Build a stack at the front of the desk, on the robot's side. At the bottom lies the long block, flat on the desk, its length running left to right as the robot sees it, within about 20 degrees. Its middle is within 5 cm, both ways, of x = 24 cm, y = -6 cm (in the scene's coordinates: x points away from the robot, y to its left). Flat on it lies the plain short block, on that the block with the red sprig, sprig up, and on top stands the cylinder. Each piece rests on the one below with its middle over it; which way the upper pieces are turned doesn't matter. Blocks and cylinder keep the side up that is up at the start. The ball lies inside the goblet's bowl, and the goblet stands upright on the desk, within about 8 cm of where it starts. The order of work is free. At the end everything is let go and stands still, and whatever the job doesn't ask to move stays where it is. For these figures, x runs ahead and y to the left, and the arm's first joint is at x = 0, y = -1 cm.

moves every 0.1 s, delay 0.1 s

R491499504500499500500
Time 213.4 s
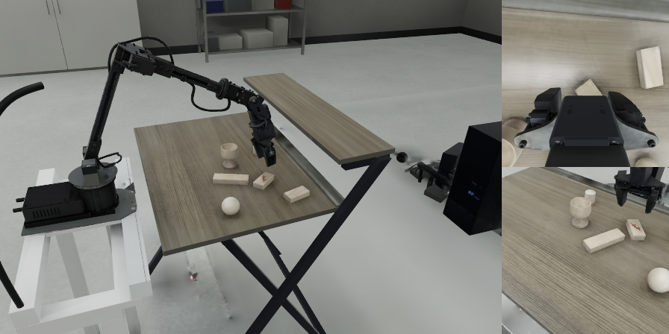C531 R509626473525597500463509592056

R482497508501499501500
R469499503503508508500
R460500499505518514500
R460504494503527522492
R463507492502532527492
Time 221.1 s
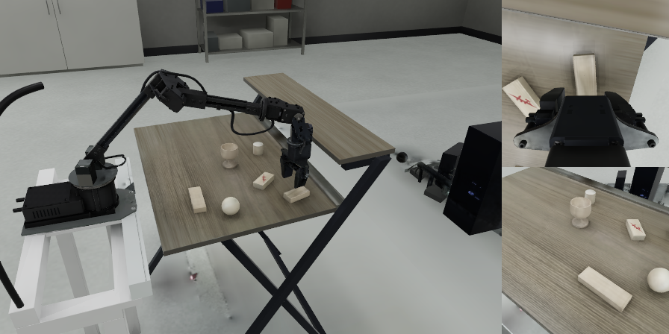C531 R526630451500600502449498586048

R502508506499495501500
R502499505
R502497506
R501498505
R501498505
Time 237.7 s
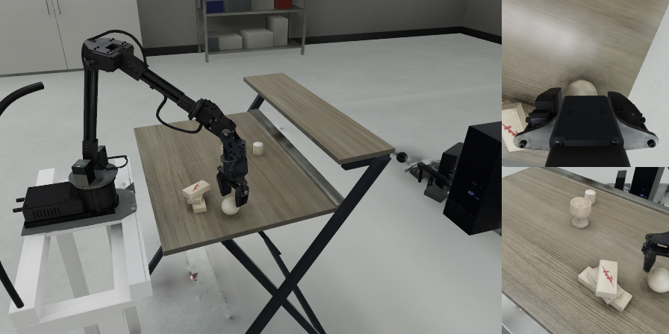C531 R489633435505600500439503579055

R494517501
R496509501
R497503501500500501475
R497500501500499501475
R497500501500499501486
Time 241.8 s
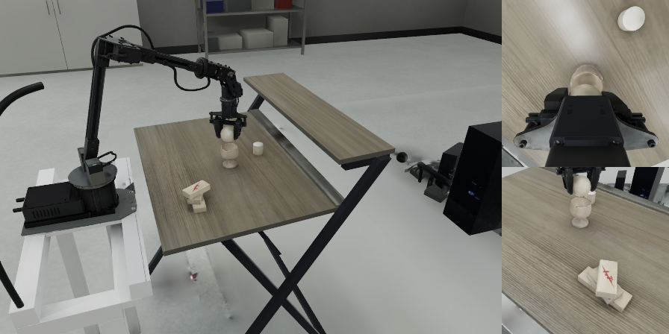C531 R484618491499600500403499524040

hold
R499509497501501499490
R499517494
R498517493
R497517493
R497511495
R498506496
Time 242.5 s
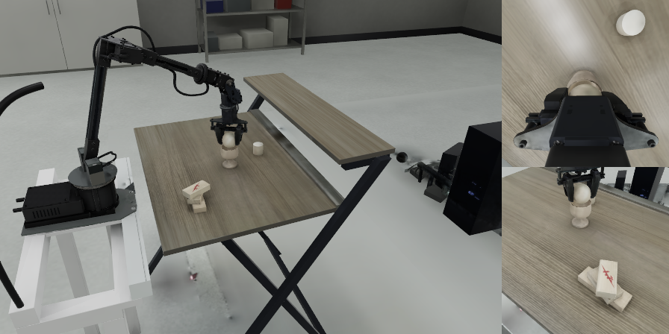C531 R485624492503600503403502523040

R499503497500500501514
R499501497500501500514
R498501497500501501510
R498501496
R500500497
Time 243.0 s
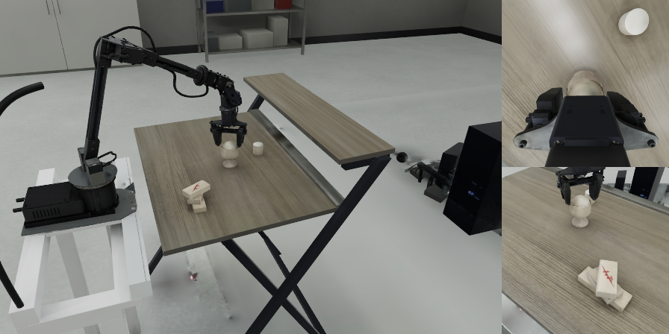C531 R485624492503600503403503522053

R499500498
R499500497
R500500498
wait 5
R501491504
R503482508501499499500
R512483516
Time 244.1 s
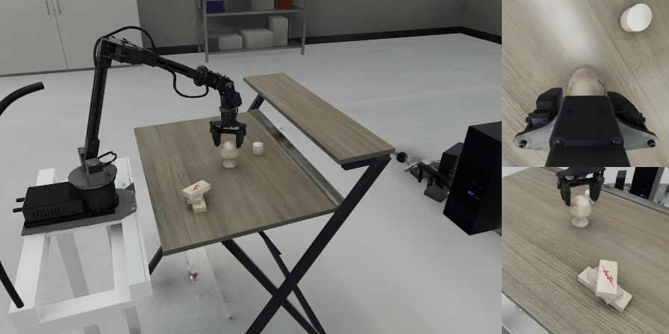C531 R484624491501600501403501523053

R523487523
R533501531499499500495
R538517537498498502495
R532528535498498503500
R523532529498498503500
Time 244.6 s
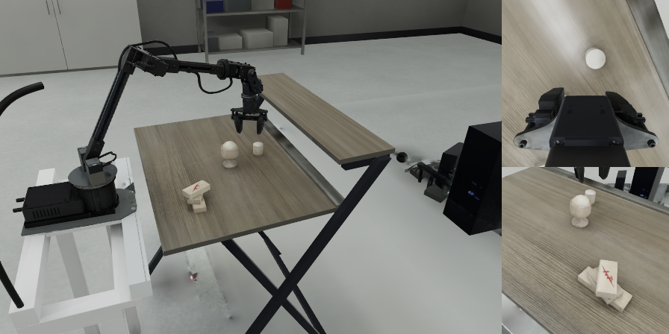C531 R502622504503600503402502521049

R510527517499498503500
R501522509
R498511506
R498503505
R498501506
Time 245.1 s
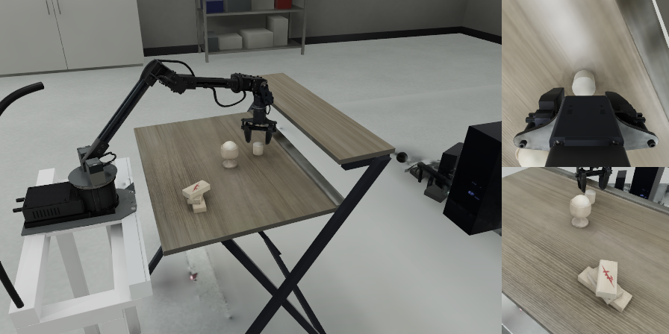C531 R505630507499600500402499521049

R498500506
R499500505
R499500505
R498501504
R498501503
hold
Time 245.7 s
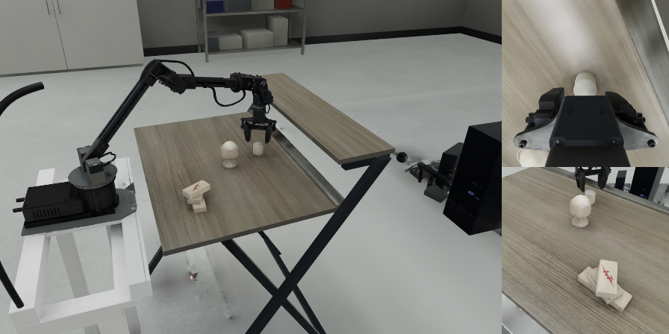C531 R504629508500600501402499520049

hold
hold
R499511499
R498520498500500499500
R497523497
R495524497
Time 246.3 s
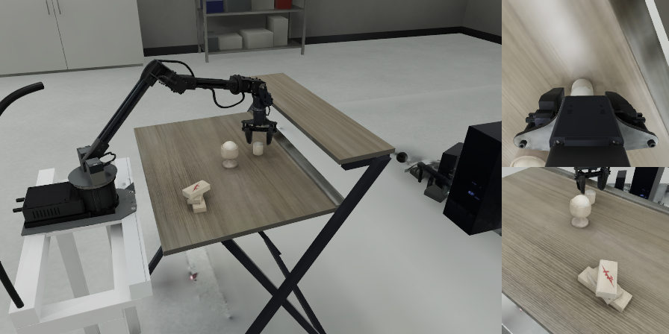C531 R505634509503600503402502520049

R497517498
R498509498
R498502499500500500469
R498499499500500500469
R499499499500500500482
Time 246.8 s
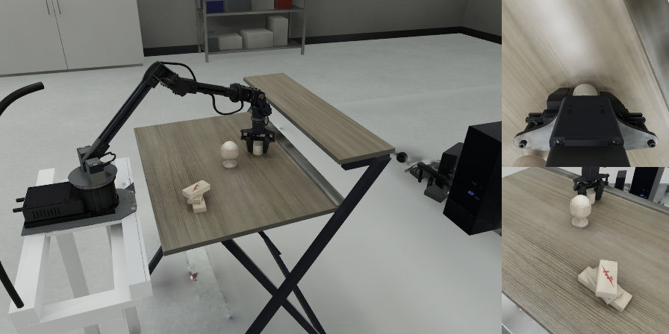C531 R504639509502600502402501520029

R499499499500500500490
R499498499500500500491
R499498499500500500491
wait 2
R502489499500501500490
R505479499502502499490
R503463497502504499490
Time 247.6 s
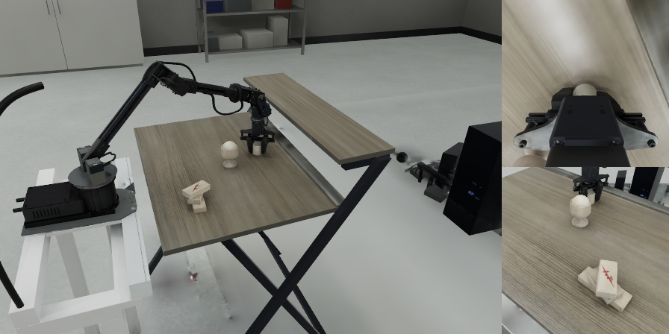C531 R504638508501600502402500520028

R499451493501505499490
R491445479501508498490
R483447467501510498490
R474459453501513499490
R470473443501516499490
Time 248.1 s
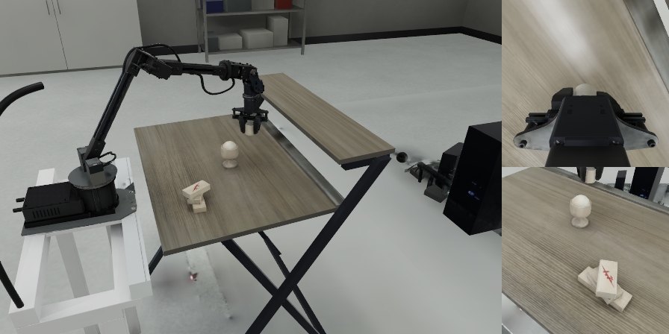C531 R495618498500600501405500531028

R469483439501517498490
R468488439501517498490
R468494439501517499490
R468499440501517498490
R469503441501516498490
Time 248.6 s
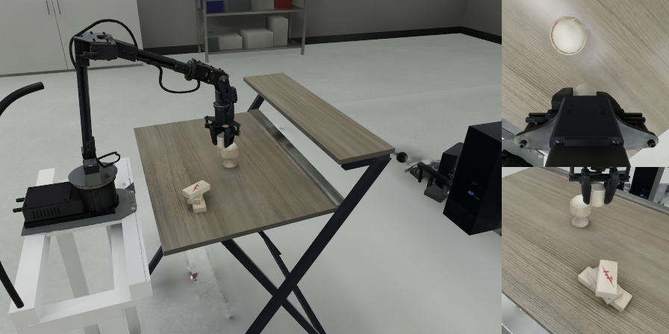C531 R478616469500600500416500554028

R470506442501515499490
R476509451501512499490
R481511459501510498490
R490511475501507498490
R497510487500505499490
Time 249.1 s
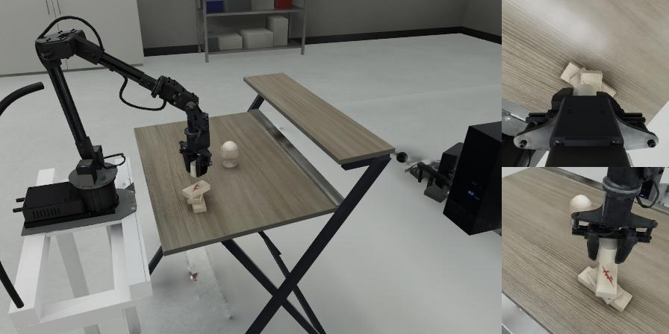C531 R467622447500600501426500568028

R500504495
R500501497
R501499497
R501499498
R501499498
R501499498
R501500498
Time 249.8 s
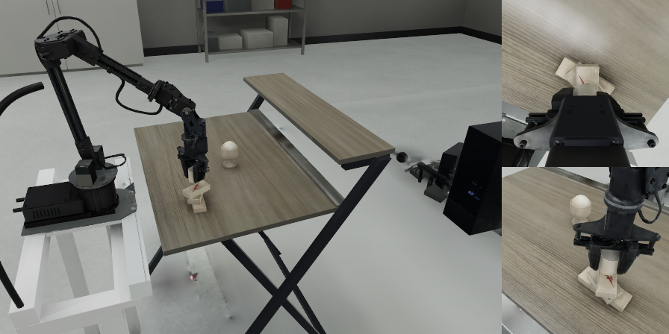C531 R467623446501600501427500569028

hold
hold
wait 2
R499507500501501499490
R498514500
R497515500
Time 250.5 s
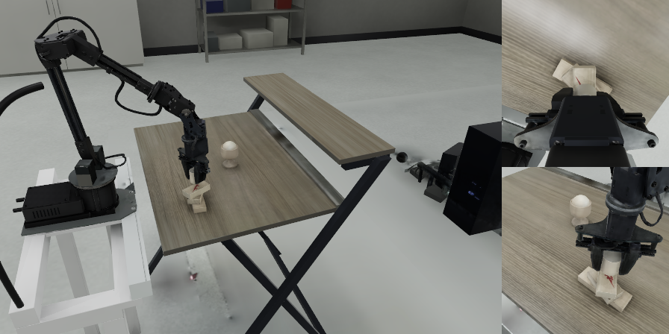C531 R467625446505600502428502569028

R498512500
R498509500
R498505501
R498502500500500501519
R498501500500500501519
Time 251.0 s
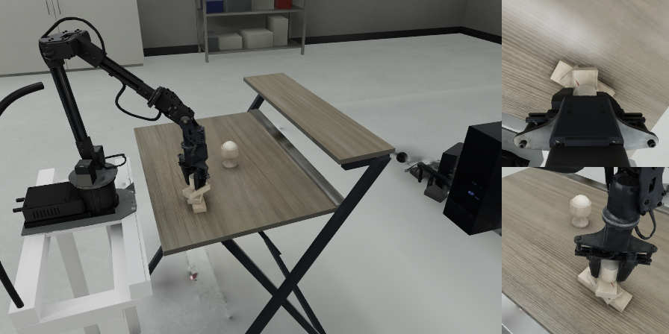C531 R467628446505600502428502569034

R499501500500500501512
R499501500
R498501500
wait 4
R501492500
R502484501
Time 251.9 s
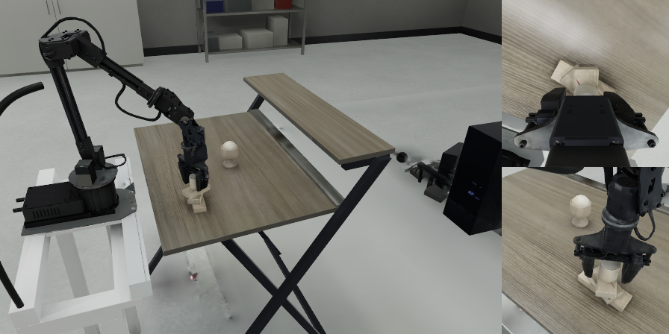C531 R466628446503600502428501569046

R503470501
R505461500
R505458500500500496500
R500464499500500496500
R495476498500501497500
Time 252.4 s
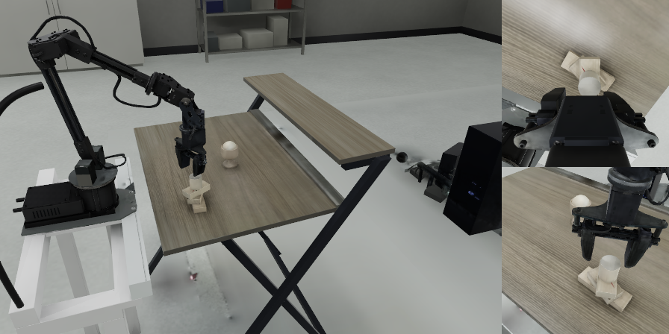C531 R465615446498600502428498569046

R493484497500501497500
R495491497
R499494498
R500496500
R500497500
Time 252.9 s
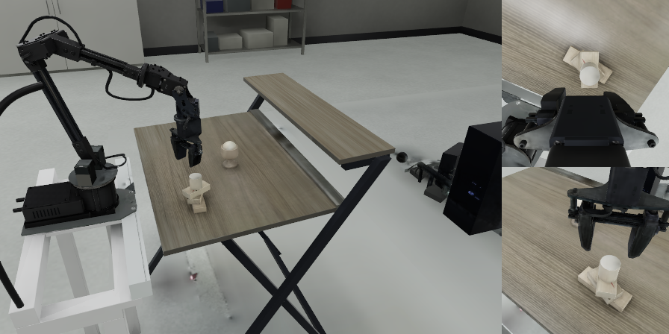C531 R464611445501600502429500570046

R499497500
R500497500
R500497500
hold
hold
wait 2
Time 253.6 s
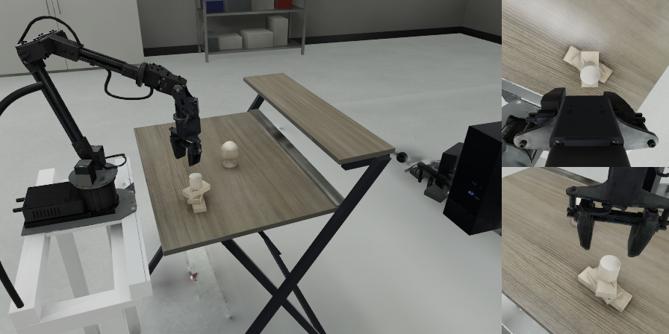C531 R464611445501600502429500570046

hold
hold
hold
hold
hold
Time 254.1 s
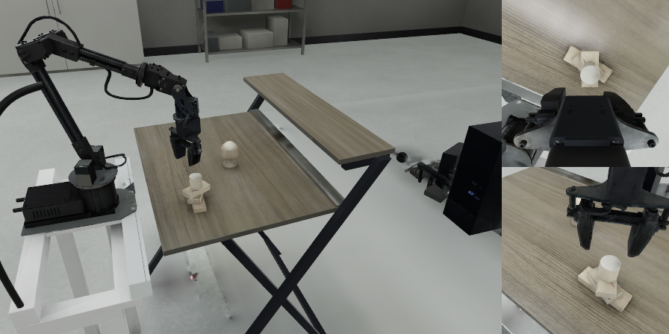C531 R464611445501600502429500570046

hold
hold
hold
hold
hold
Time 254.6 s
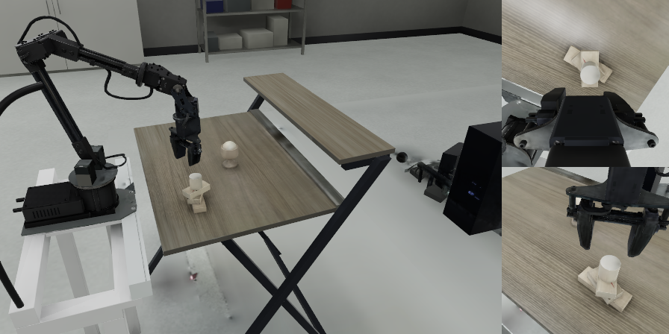C531 R464610445502600502429500570046

done
